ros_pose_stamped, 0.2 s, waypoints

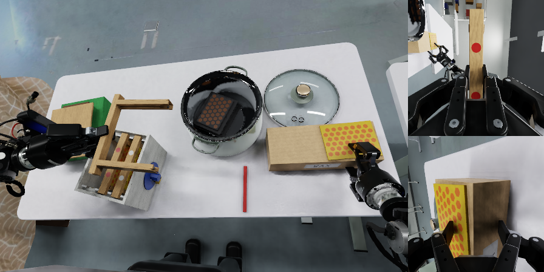R 397 -452 57, 75 7 -66, -66 -6 -75, 71. L 337 105 318, 27 -96 8, 0 9 100, 20. Camera 166 -195 726, 38 20 -90, 10 -98 -18
right_pose: {position: {x: 0.3967, y: -0.4517, z: 0.0571}, orientation: {x: -0.674, y: 0.614, z: -0.277, w: 0.304}}
right_gripper: {position: 0.0706}
left_pose: {position: {x: 0.3374, y: 0.1046, z: 0.3181}, orientation: {x: 0.670, y: 0.100, z: 0.090, w: 0.730}}
left_gripper: {position: 0.0205}

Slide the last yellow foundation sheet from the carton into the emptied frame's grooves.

right_pose: {position: {x: 0.3818, y: -0.4527, z: 0.0543}, orientation: {x: -0.676, y: 0.615, z: -0.273, w: 0.301}}
right_gripper: {position: 0.0699}
left_pose: {position: {x: 0.3372, y: 0.1045, z: 0.3182}, orientation: {x: 0.670, y: 0.101, z: 0.091, w: 0.729}}
left_gripper: {position: 0.0000}
